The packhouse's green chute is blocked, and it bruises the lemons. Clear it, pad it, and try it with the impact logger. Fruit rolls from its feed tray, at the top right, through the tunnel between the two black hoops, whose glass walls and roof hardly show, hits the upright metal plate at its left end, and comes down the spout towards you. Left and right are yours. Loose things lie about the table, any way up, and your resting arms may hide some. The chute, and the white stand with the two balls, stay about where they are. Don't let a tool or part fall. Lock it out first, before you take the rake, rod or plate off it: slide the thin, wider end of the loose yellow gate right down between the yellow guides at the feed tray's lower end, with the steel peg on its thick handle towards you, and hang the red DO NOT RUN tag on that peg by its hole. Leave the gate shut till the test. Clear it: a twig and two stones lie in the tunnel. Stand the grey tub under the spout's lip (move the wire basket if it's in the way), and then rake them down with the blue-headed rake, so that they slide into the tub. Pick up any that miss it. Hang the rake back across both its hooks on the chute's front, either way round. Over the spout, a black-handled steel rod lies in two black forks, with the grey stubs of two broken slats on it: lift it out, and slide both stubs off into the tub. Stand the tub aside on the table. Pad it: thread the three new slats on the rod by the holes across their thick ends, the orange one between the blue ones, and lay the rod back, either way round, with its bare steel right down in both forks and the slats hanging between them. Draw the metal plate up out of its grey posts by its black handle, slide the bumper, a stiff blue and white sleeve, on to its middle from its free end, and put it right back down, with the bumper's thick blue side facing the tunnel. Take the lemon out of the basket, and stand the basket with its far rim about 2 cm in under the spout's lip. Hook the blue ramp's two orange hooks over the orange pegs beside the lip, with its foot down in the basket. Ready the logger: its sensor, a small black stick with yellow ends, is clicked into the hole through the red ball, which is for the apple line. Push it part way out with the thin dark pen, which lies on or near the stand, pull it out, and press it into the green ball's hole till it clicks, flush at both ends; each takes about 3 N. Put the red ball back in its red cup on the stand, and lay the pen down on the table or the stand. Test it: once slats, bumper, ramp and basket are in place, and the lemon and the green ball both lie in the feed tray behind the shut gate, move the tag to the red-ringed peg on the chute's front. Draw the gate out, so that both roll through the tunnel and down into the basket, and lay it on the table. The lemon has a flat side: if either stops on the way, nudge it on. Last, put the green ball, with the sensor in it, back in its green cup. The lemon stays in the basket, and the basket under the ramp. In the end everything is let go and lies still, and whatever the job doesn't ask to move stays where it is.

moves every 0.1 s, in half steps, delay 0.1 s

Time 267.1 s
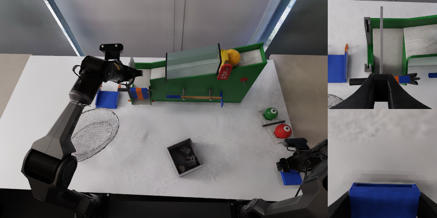C563 R622714290498600497600502503070 L462648361513583555599491491014

R472434540514512497490 L552480427489516479490
R480448533512510497490 L539484446491514483490
R470454540514514499490 L539488446491514483490
R459456549518518501490 L542488439491516483490
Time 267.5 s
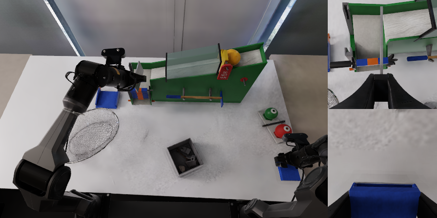C563 R617707295497600501600503497070 L468645351524583550597481485014

R445452557520522503490 L550488427489516479490
R457462545516518503490 L543488443491514483490
R457466545514518507490 L543492441491514483490
R453466551517520511490 L546496437491516481490
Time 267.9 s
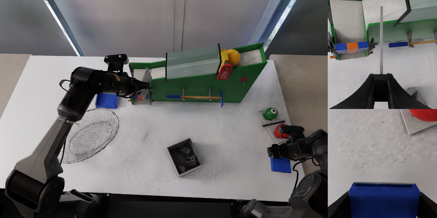C563 R609702302495599509599506488070 L474643341536583544593471479014

R448460561519524513490 L554500427489518477490
R461464552516518507490 L545498443491514481490
R461460556515518509490 L545500445493514480490
R458456563517518511490 L547502441493514478490
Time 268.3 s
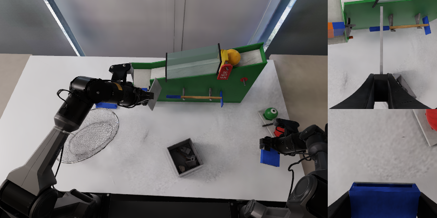C563 R600699309489598515597514478070 L480643331546581536588461475014

R450452571517522515490 L552506433493516476490
R461460556515516511490 L543502447495512480490
R459458555513516511490 L545504449495512480490
R453456557513516515490 L547508445493514478490
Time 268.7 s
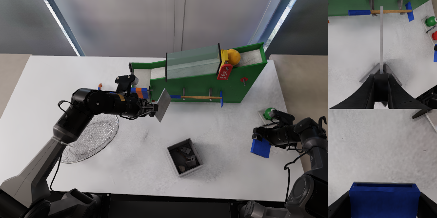C563 R593695317483596521592523470070 L487644321556577529582451471014

R446452565515520517490 L552514435490516475490
R457460553513516513490 L543508449493512480490
R455460551511514515490 L543508447495512478490
R449456551511514517490 L547508443495512478490
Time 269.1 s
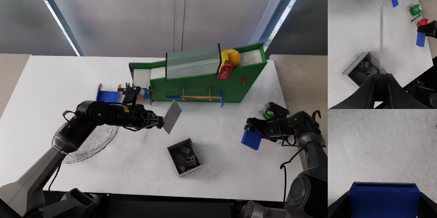C563 R584691325476593527587533463070 L493647311566572521575442468014

R439452558511516521490 L552512435492514474490
R451462545507512518490 L541506451493512480490
R448460541505512518490 L525500474497506486490
R442458542505512520490 L514494493500502492490
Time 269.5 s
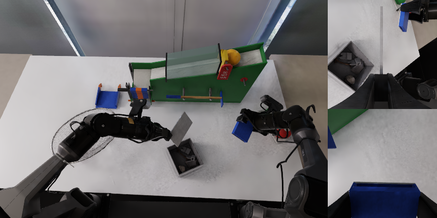C563 R574685332468589531579543457070 L499650302573566514566434465014

R433452546505514524490 L508492500
R446460537505510520490 L506494500
R444458533505510520490 L506494500
R438454532503508522490 L506494500
